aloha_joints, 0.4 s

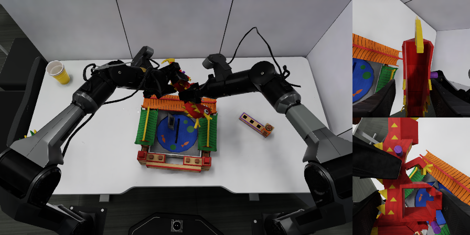R joints 20 100 -80 54 56 -37, 359 -35 262, 17 78 -60, 57 -58 -59, 80. L joints -28 98 -85 -40 45 -25, 380 5 281, 33 -68 -65, 17 -64 75, 49. Camera 2 -5 852, 42 2 -91, 1 -100 -2
[-0.488, 1.711, -1.492, -0.697, 0.779, -0.440, 0.49, 0.349, 1.747, -1.389, 0.946, 0.979, -0.651, 0.80]

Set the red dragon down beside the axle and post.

[-0.494, 1.709, -1.489, -0.703, 0.758, -0.436, 0.49, 0.349, 1.747, -1.389, 0.946, 0.979, -0.651, 0.40]
